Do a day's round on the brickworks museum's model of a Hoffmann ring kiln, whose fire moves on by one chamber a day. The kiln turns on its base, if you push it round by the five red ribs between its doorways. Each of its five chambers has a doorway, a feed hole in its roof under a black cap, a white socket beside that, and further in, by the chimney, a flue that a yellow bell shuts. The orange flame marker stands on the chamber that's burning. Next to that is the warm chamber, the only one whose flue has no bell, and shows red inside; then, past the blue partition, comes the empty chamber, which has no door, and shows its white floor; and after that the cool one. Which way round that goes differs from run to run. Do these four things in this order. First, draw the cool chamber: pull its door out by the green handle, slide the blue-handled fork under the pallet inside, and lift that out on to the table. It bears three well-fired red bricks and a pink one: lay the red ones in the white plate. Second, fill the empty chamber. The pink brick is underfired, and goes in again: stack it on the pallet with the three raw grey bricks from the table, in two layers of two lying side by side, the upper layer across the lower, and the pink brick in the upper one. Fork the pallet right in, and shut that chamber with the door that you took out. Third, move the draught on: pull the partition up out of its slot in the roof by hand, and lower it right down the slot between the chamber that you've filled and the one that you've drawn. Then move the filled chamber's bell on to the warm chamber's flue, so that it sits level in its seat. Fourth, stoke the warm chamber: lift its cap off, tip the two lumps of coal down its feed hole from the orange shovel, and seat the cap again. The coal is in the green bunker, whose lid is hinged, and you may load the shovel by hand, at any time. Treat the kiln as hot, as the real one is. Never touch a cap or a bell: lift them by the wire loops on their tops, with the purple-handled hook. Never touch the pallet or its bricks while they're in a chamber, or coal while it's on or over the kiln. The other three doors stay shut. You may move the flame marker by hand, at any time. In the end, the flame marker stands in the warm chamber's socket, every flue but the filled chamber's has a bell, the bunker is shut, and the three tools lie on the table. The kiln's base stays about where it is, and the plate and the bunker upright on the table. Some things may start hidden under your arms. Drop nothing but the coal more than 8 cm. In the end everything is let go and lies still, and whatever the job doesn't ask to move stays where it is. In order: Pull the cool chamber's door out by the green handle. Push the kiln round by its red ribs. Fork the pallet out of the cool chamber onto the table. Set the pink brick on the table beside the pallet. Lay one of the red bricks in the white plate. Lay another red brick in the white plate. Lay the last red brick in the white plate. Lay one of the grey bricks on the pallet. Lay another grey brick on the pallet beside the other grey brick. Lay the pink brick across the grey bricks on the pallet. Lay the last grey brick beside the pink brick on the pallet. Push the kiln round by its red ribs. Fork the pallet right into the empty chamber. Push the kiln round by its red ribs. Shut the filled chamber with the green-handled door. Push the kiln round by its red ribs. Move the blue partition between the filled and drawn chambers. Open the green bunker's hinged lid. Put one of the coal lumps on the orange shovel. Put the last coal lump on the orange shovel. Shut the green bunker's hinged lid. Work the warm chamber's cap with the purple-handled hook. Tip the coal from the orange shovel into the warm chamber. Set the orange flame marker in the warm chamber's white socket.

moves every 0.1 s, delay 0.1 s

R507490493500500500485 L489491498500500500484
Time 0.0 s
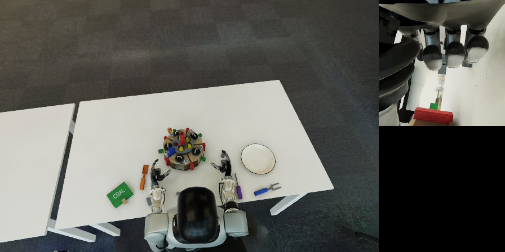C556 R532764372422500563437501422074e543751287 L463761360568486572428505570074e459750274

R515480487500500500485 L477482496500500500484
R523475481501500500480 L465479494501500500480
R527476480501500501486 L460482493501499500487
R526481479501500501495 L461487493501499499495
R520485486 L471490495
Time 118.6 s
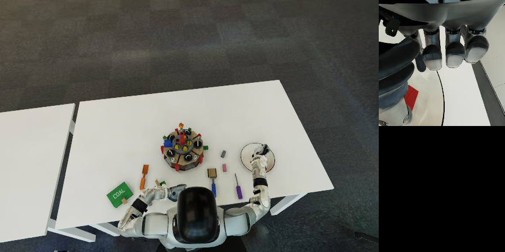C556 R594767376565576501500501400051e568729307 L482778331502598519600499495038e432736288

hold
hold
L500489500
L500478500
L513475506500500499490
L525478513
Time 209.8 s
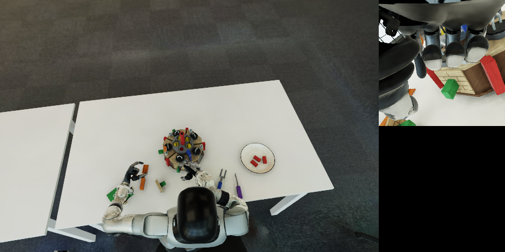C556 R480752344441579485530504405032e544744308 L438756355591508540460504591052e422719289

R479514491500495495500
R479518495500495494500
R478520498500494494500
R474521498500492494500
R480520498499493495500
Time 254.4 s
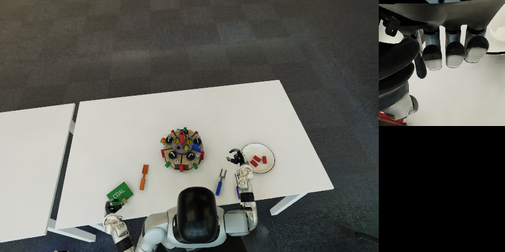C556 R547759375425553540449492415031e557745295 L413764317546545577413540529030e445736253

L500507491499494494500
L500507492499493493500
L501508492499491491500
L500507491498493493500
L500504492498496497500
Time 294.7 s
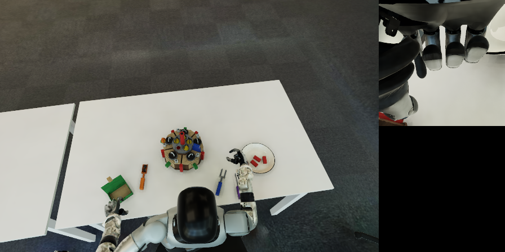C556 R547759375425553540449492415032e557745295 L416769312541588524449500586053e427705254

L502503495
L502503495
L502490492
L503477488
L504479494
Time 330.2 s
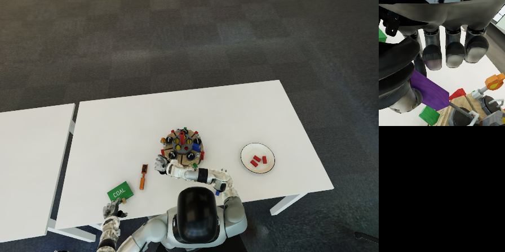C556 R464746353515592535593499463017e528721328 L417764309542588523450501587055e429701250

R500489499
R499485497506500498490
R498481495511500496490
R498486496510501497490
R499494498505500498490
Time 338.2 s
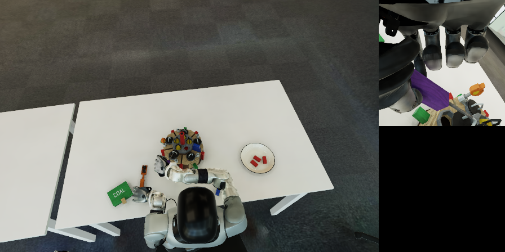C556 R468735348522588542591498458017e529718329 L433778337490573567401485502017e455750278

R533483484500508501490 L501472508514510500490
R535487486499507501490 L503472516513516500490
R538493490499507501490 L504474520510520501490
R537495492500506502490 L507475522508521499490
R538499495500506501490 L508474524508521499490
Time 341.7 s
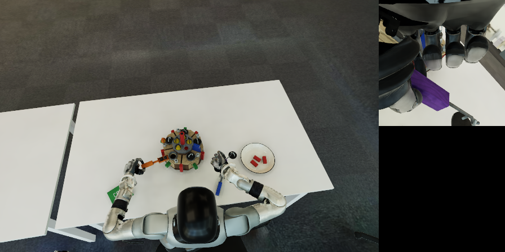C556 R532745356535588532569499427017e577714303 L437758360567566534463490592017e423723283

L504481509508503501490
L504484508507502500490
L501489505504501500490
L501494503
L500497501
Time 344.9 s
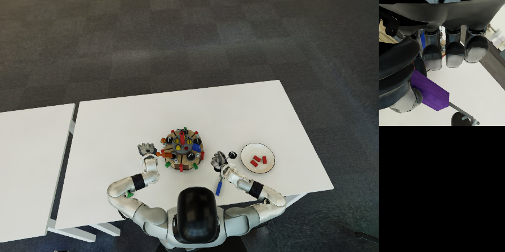C556 R532745356535588532568499427017e577714303 L449735365503599515475486596017e429701311

L504494503497498512490
L500498502498498508490
L498500501499499504490
L498501501
L499499502
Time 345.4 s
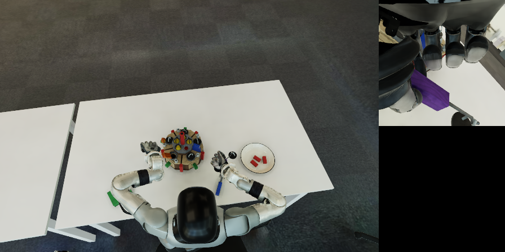C556 R532745356535588532568499427017e577714303 L450734365494599511476488596017e432697315

L500499502
L500499502
L499499502
hold
hold
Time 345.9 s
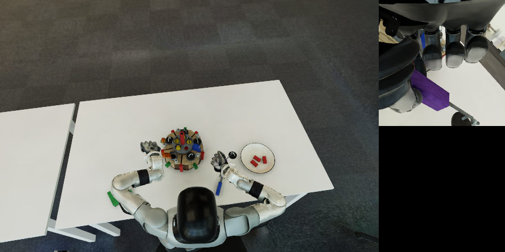C556 R532745356535588532568499427017e577714303 L450733366493599512476487596017e431698314

hold
hold
R498489491500498500490 L492500497503500494490
R496479483499495501490 L483500494505500487490
R485473479499492502490 L482498495507497483490
R476474479498491503490 L489493500510495483490
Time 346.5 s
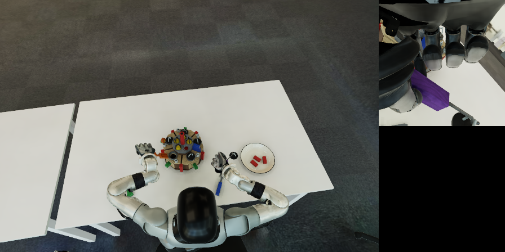C556 R530738351533588533572499431017e577712304 L443736363505599516469486594017e427703308

R468478482498492502490 L485498505513491485490
R467482484498493501490 L475509506512488485490
R478490490498496501490 L482506505508492490490
R484497492497498500490 L482506508508493492490
R482497494497498500490 L480513509508493492490
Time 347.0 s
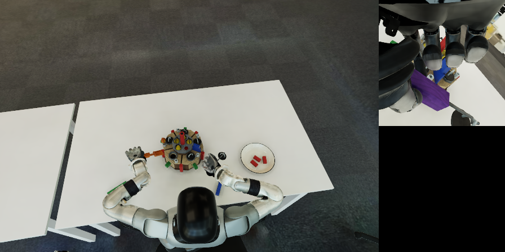C556 R519732346529590534577499436017e573713311 L436740365516594528456481588017e424711301

R477495495499496500490e480513523 L475521507507491491490
R478496496499497499490e478512522 L476520509508492491490
R479496498500498499490 L476521509508492491490
R478495499500498499490 L476525508508492491490
R478498499499498499490 L476526508508491492490
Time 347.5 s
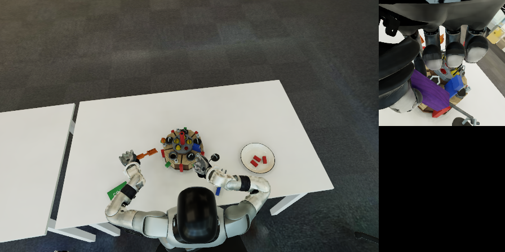C556 R508729343525590534582499442017e564716320 L425753367523589539441482578017e425720297

R477498500499498499490 L477527508508491491490
R477499500499498500490 L478528507507492491490
R475499501499498500490 L479530505508491491490
R472500502500498500490 L482533505508490490490
R476500502 L488527503506492491490
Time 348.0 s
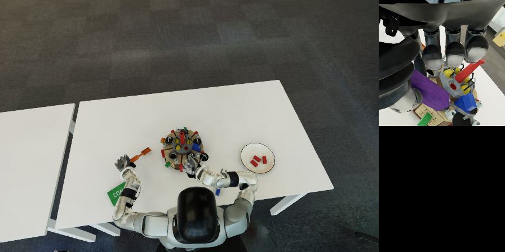C556 R496729343523591534584499446017e552716326 L416768369528581551428482567017e429729296

R474502503500498499490e478490510 L491522501505493493490
R470502505500497499490e476489510 L494517502505495495490
R463504505499495500490 L498511503504497496490
R463507506498495500490 L499502502503499498490
R464508508499495500490 L500502501
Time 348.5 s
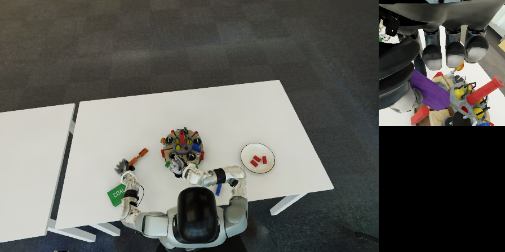C556 R482730344521592534587499451017e540714330 L413776370528577558422484560017e433734298

R464510510499495500490 L502506501
R466513513499494500490 L502507501
R468515515499494500490 L502506499
R476519518500494500490 L502505498
R483519517500495500490 L502504498
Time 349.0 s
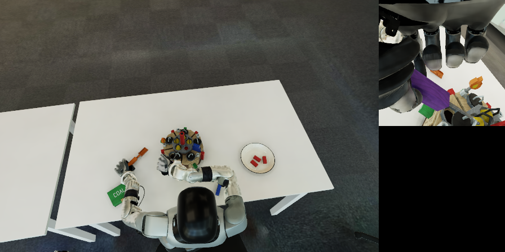C556 R467736349517592534591498459017e531714330 L413777371528575560422482560017e434734299

R488517515500495500490 L502504497
R492510508499497501490 L502504497
R496504503 L502503498498501499522
R498500499 L502503498498501499522
R498499498 L502503498499501499515
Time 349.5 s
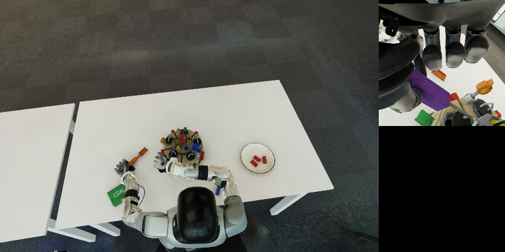C556 R464741353516593534592499461017e529715330 L413778370528576558422483560030e434734299

R498499498 L503501500
R498499498 L503501500
R498499499 L503501500
L502501500
hold
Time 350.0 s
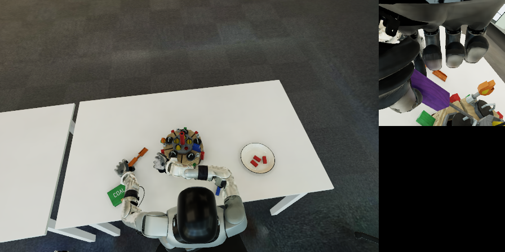C556 R464741352515593534593499462017e528715330 L413778370528576558422483560031e434734298

hold
hold
hold
L501495499
L500490499
L499489499
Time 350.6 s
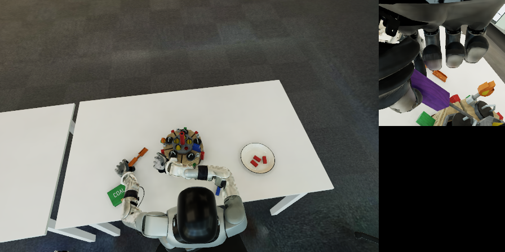C556 R464741352515593534593499462017e528715330 L415778369531576557423486562031e433734298

L494487500
L492485499502498502500
L491484499502498502500
L491484499502498502500
L492484499503498502500
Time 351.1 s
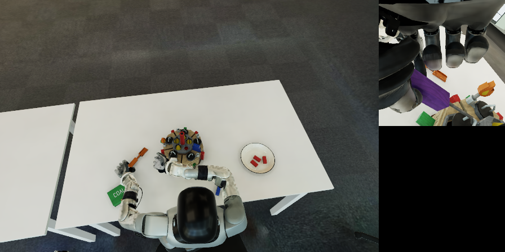C556 R464741352515593534593499462017e528715330 L414776367532577556422487562031e432733295

L491484499503498502500
L492486501503499502500
L493488503503499503500
L493490503503499503500
L493491503503498503500
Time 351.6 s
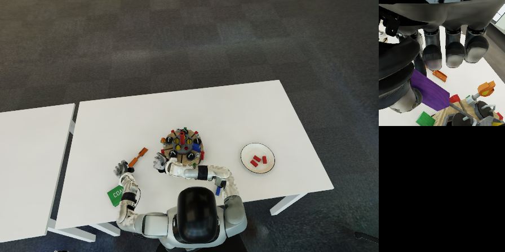C556 R464741352515593534593499462017e528715330 L414774366532577556422487562031e431732294

L493491503503498503500
L493491503503498503500
L495493503
L497495502
L498496502
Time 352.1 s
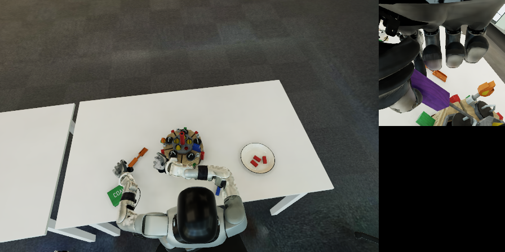C556 R464741352515593534593499462017e528715330 L413772367530576558422485560031e430732294

L498497501
hold
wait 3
R500502500
R499504501500499500490
R499506501
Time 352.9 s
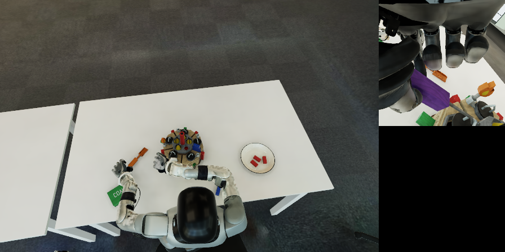C556 R464741353514593535593500463017e528715330 L412772367529576558422484560031e430732294

R499508501500498499490
R500506500
R501504500
R501505500
R501507500
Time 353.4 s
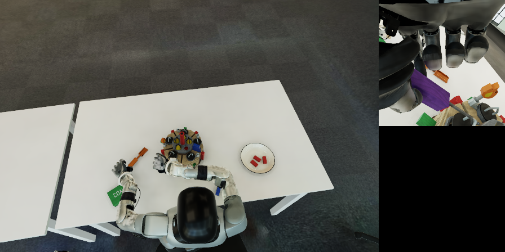C556 R463742353514593535593499465017e528716330 L412772367529576558422484560031e430732294

R501509500
R501509500
R501509501
R501509501
R501506501
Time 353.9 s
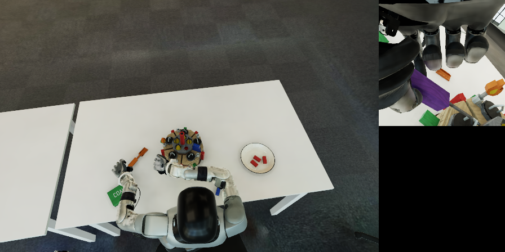C556 R463745353514593535594499465017e528717329 L412772367529576558422484560031e430732294

R501504500
R500502500
hold
R500502498
R499502496
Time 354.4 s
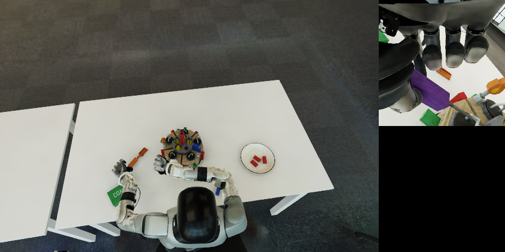C556 R463746353514593535593499464017e528718329 L412772367529576558422484560031e430732294

R498502494
R498502493
R498502491
R498502491
R497501492
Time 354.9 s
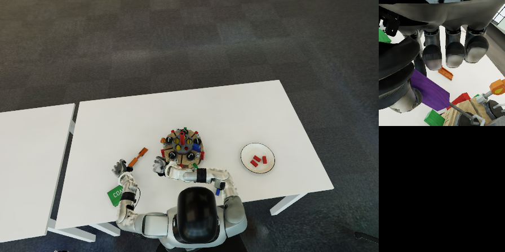C556 R462746350514593535593499464017e527718329 L412772367529576558422484560031e430732294

R497501492
R498501491
R498501492
R499501494
R500501497
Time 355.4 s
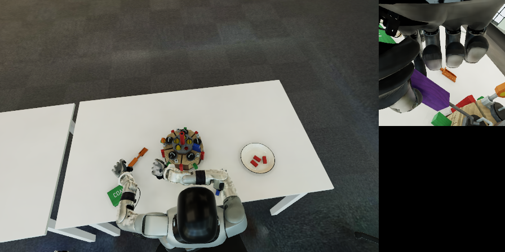C556 R461746347514593535593499464017e526719328 L412772367529576558422484560031e430732294

R500501498
hold
hold
hold
R498494490
R495487481
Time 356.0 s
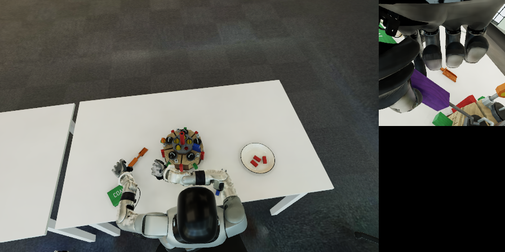C556 R461746345515593535593498464017e526718328 L412772367529576558422484560031e430732294

R497473485501500500490 L506495502504499496500
R501463494 L512489503508498493500
R505457499502501501490 L516485504510496490500
R504472499 L512490503507497492500
R512467502501500500490 L524483506509497491500
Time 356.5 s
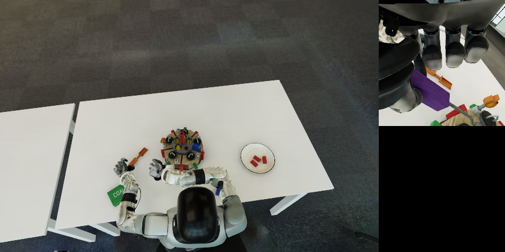C556 R462732343515591538593499464017e526712330 L417767369533567567419484556031e432734293

R522458506502500499490 L537475510512496489500
R529458508 L543472511512496488500
R530469507501499499490 L538475510509496490500
R530476506501498499490 L534477510508496492500
R521483504 L525486506505498495500
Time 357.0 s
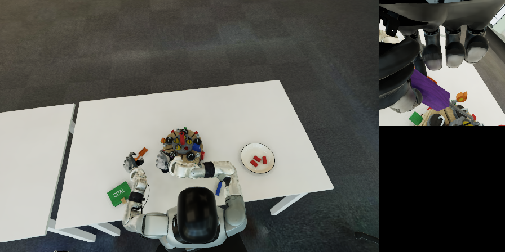C556 R473719347518590541593499463017e534706332 L432756374537551578414487550031e436738295

R523490505502498500490 L525487507505498495500
R528496509 L529485509506498494500
R536497513502500500490 L537482512508498492500
R523497507 L525488507505498495500
R522502506502498500490 L525489508506498495500
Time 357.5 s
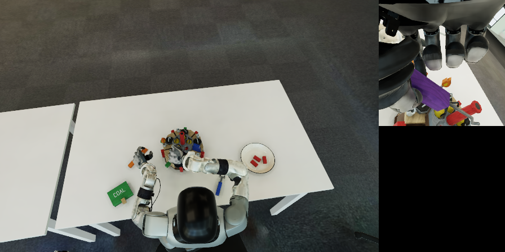C556 R487717351518588544593499463017e547706330 L444749379538539584411491545031e445741301

R527507509502498500490 L530488511508497494500
R536511513503499499490 L539485515509498491500
R521505507502498500490 L524491510506498495500
R519509506502498500490 L518497510506498495500
R522514509 L519500512508498494500
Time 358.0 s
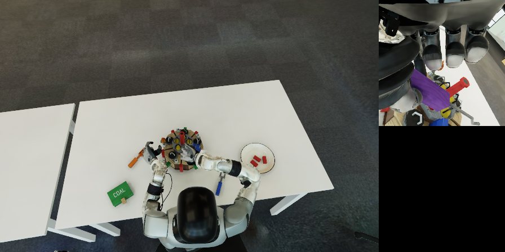C556 R497721355519587546593499464017e557709326 L453744384537527589409494540031e453743306

R532519512502499500490 L525499515511498491500
R520510509503498500490 L518498510508498495500
R518512509503499500490 L511499505504500498500
R520518510503499500490 L508499502
R528526512 L509499501
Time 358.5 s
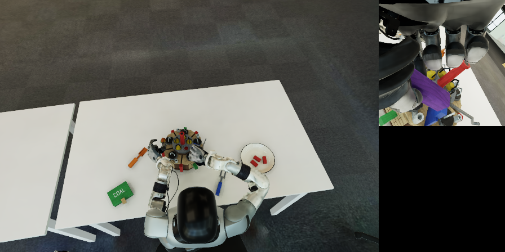C556 R509732359519586548594499465017e566713319 L458744387535516592407497536031e458743307

R526527512503500500490 L509499501
R523529512504499500490 L509499501
R522530511504499500490 L507499501
R522534510503500499490 L505499500
R519536509502500499490 L503500500
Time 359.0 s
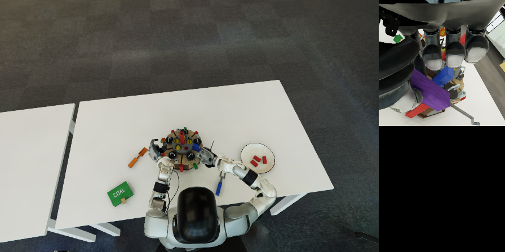C556 R518745363519584551594500466017e571717312 L459744388537516592407497537031e458743307

R518536509503501498490e500517490
R513523507e500512493
R511523506
R511526507503500500490
R511530506
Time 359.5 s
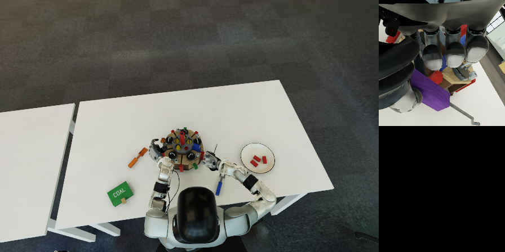C556 R523758365520582553594500466017e570723309 L460744388537516592407497538031e459743307

R508532504
R507534504502501499490
R507534503
R508530502
R506517501
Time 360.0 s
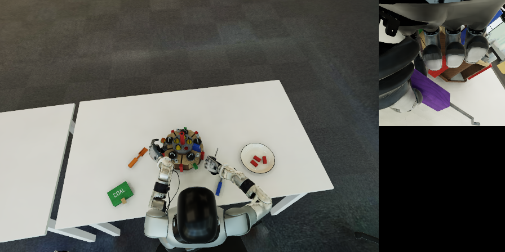C556 R525772367520581555594500466017e568729307 L460744388537516592407497538031e459743307

R504508500
R502506500
R501509500
R502509499
R503507499
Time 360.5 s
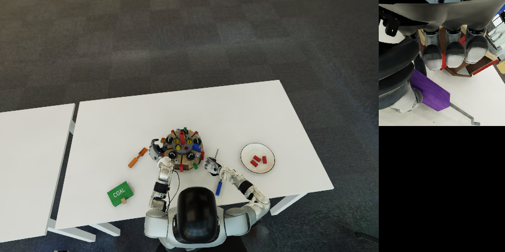C556 R525776367521581555594499465017e567730307 L460744388537516592407497538032e459743307

R502504499
R501503499
R501502499500500500523
R501501499500500500523
R501502499499500500515
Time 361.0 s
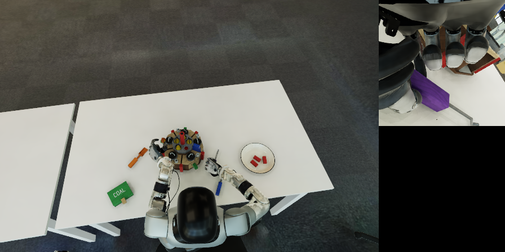C556 R525776367521580556594499465031e566731307 L460744388537516592407497538032e459743307

R501502498
R501502498
hold
hold
hold
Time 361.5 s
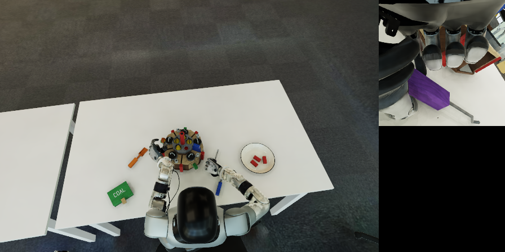C556 R526777367521580555594499465032e567731307 L460744388537516592407497538032e459743307

hold
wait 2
R500494500
R500490499
R500490500
R498489500
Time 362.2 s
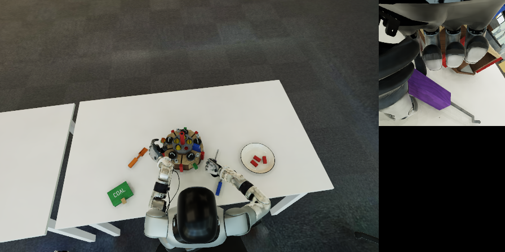C556 R526776366521581554594498466032e568730307 L460744388537516592407497538032e459743307

R498489500
R498489499
R498490498
R498490498
R498491498
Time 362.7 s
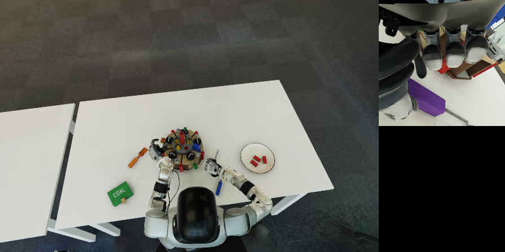C556 R525772364521581555594498466032e569729306 L460744388537516592407497538032e459743307

R499494499
R500496501
R501498502
R501498502
R501498502
R501498502
R501498502
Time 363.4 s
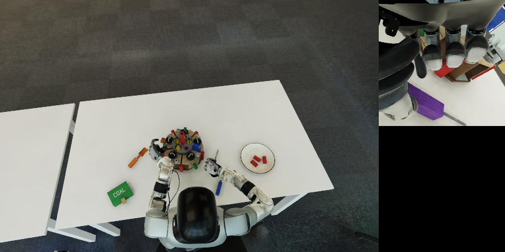C556 R525771364521581555594499466032e569728306 L460744388537516592407497538032e459743307

R500499501
R500499501
hold
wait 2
L501503504
L503505506
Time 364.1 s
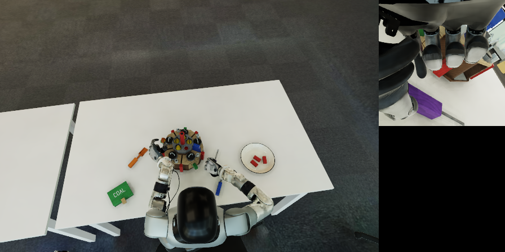C556 R525771364521581555594499465032e569728306 L460744388537515592407497538032e459743307

L503507508
L502507506
L501506506
L502506506
L501505505
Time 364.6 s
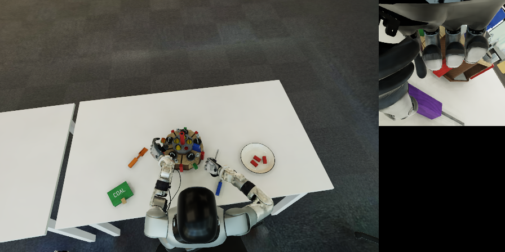C556 R525771364521581555594499465032e569728306 L461746391537515592407498538032e460742309

L501505504
L501503503
L501502502
hold
L500501501500499500466
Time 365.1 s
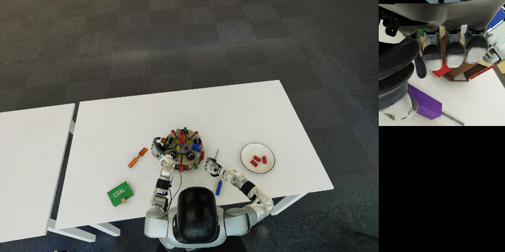C556 R525770364521581555594499465032e569728306 L462747392537515592407498538032e461742310

L500501501500500500466
L500501500500500500491
L499500500500500501491
L499500500500500501491
hold
